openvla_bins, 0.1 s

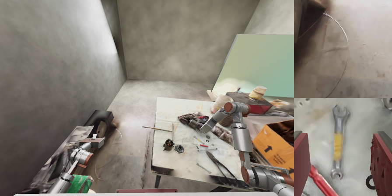R 433 255 786, -13 68 73, 76 -40 51, 32. L -424 354 884, -1 7 100, 100 2 1, 84. Base. Camera 801, 0 -80 -61

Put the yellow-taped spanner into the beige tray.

129 132 129 125 129 128 96 128 128 128 128 128 128 255 128 128 128
